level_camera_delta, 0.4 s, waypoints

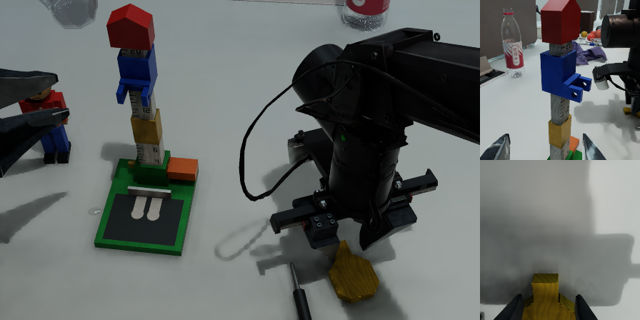R 114 598 373, 1 100 -2, 96 0 29, 36. L -186 456 451, 92 3 39, 39 -1 -92, 48. Camera 623, 0 77 63, 100 0 0

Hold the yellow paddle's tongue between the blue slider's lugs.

R498513503502501501499 L500500500500500500501
